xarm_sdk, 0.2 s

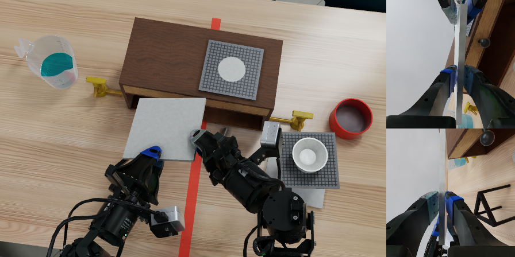R 283 -1 197, 60 72 -36, -23 -27 -93, 6. L 249 55 189, 93 -33 -12, -22 -27 -94, 6. Camera 66 -31 899, 31 5 -95, 16 -99 0
right.set_servo_cartesian([282.9, -0.9, 196.9, -110.9, 0.1, -39.7])
right.set_gripper_position(54)
left.set_servo_cartesian([249.5, 54.8, 188.7, -97.6, -19.3, -107.2])
left.set_gripper_position(53)

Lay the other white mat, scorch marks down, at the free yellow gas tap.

right.set_servo_cartesian([282.6, -0.7, 196.9, -110.9, 0.1, -39.6])
right.set_gripper_position(0)
left.set_servo_cartesian([249.3, 55.0, 188.7, -97.6, -19.3, -107.3])
left.set_gripper_position(0)
